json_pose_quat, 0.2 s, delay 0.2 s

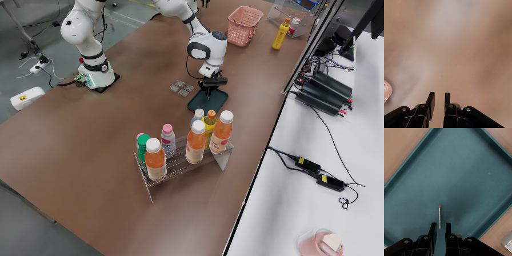R 590 -301 36, -1 1 -100, -77 -64 0, 16. L 320 124 292, 4 -7 -100, -80 -60 1, 18. Camera 888 -1139 884, -24 54 -81, 87 49 6
{"right": {"position": [0.590, -0.301, 0.036], "rotation": [0.000, -0.906, 0.424, 0.006], "gripper": 0.016}, "left": {"position": [0.320, 0.124, 0.292], "rotation": [0.021, 0.893, -0.448, 0.032], "gripper": 0.018}}

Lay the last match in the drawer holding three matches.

{"right": {"position": [0.597, -0.301, 0.016], "rotation": [0.004, -0.901, 0.433, 0.001]}}
